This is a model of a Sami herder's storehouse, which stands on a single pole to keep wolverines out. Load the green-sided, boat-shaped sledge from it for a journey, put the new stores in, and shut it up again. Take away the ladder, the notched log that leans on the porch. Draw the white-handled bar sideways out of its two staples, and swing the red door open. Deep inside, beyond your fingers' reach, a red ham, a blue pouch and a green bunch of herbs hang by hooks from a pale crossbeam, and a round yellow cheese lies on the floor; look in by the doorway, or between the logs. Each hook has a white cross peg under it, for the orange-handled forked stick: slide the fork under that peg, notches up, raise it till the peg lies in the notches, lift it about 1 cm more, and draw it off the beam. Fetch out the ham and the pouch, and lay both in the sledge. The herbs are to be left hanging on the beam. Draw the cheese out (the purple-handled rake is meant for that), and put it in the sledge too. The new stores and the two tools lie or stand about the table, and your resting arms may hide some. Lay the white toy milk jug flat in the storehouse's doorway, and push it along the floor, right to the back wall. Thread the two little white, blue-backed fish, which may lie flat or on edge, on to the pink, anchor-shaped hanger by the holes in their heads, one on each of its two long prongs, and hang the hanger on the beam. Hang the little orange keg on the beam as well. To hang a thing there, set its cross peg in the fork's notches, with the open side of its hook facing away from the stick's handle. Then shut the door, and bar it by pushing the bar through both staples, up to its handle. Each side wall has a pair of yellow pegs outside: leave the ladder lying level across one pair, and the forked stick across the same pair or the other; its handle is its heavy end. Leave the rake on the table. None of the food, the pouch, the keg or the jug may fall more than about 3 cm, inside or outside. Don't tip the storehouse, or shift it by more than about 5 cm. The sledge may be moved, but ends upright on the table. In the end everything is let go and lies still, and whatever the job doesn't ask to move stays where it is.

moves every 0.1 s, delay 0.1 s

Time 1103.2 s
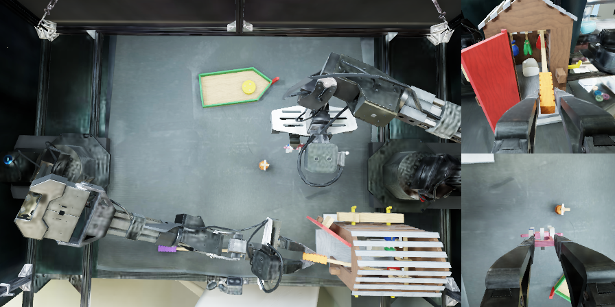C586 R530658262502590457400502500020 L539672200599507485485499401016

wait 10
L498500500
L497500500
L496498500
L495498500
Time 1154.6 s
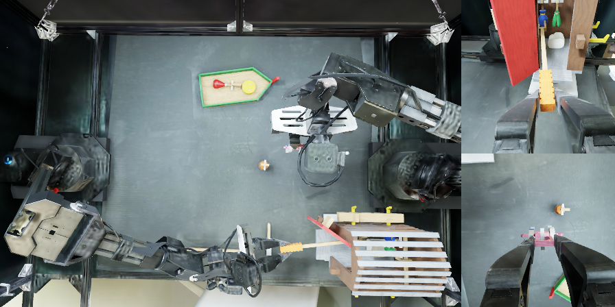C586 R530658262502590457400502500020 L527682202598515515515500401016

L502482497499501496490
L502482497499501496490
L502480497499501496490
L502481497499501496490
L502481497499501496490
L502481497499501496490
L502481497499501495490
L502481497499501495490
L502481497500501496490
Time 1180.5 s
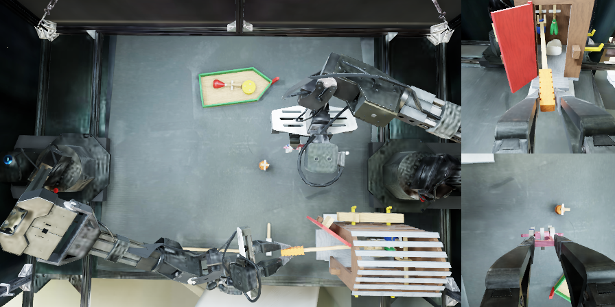C586 R530658262502590457400502500020 L527677202598514514515499401016

L501503502
L501503501
L501503501
L501503501
L501503501
L501503501
L501503501
L501503501
L501503501
L500502499
L501503500
L501503500
L501503500
L501503500
L501502500
L502503500
L503502501
L504503500
L506502501
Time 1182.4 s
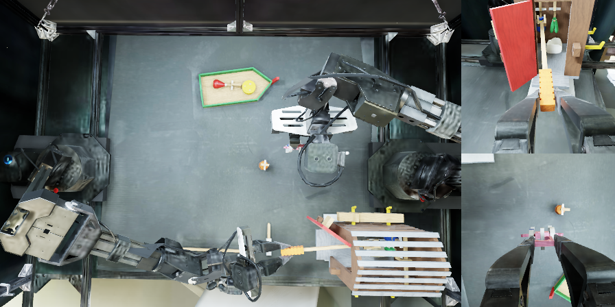C586 R530658262502590457400502500020 L527678202598514515515500401016

L507502502
L507501503
L507502503
L505500502
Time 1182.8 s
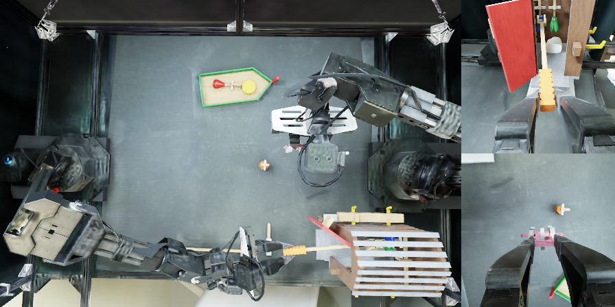C586 R530658262502590457400502500020 L528679202598514514515500401016

L504500502
L503498501
L502499502
L502499502
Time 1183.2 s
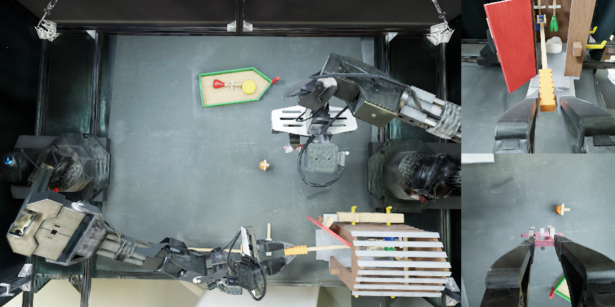C586 R530658262502590457400502500020 L529680202598514514515499401016

L502499502
L502499502
L502499502
L502499502
L502498502
L501498500
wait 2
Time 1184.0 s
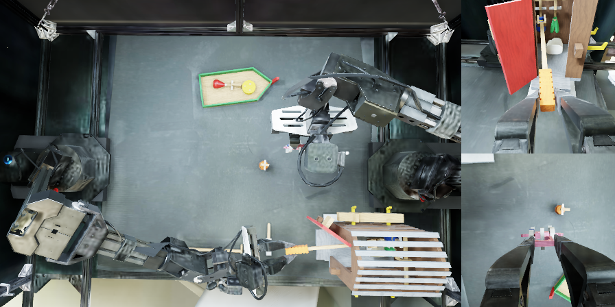C586 R530658262502590457400502500020 L530679202598514515515499401016

hold
L501499500
L502499500
L504500501
L505501502
L506501503
L507500502
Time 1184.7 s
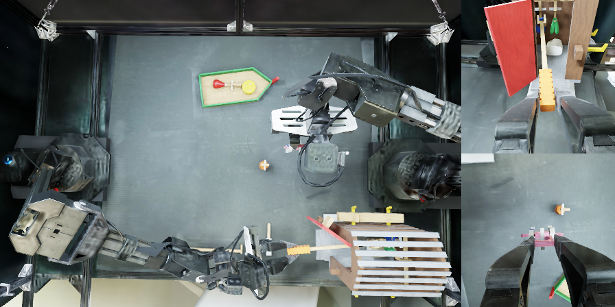C586 R530658262502590457400502500020 L531679202598514514515499401016

L507500502
L507500502
L507500501
L507500502
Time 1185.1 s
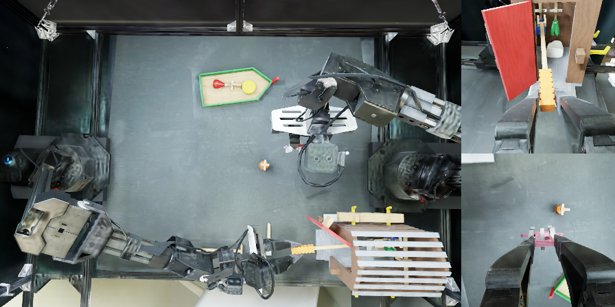C586 R530658262502590457400502500020 L533679202598514514515499401016

L504500502
L502500501
hold
hold
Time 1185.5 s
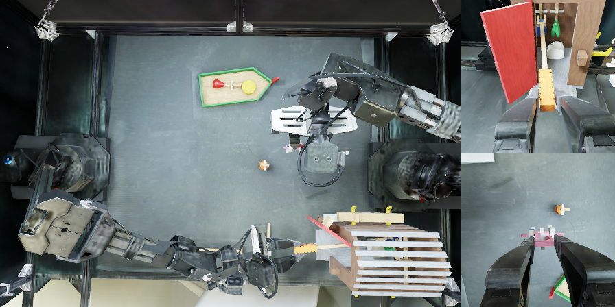C586 R530658262502590457400502500020 L535679203598514514515499401016

hold
L501501500
L502500500
L505500501
L507499501
L508500503
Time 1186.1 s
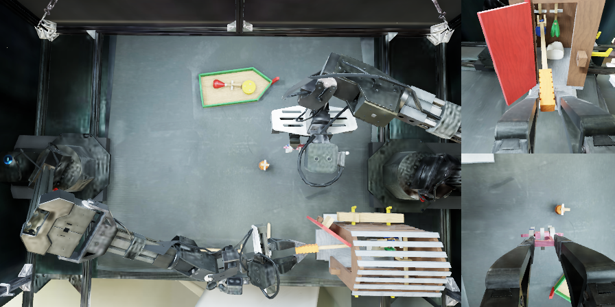C586 R530658262502590457400502500020 L536679203598514514514499401016

L508500502
L508499502
L508500501
L505500501
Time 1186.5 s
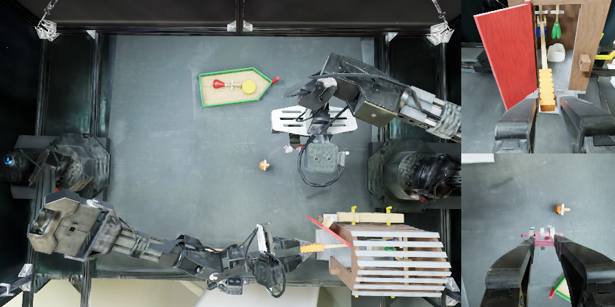C586 R530658262502590457400502500020 L538679203598514514515499401016

L503500501
hold
hold
hold
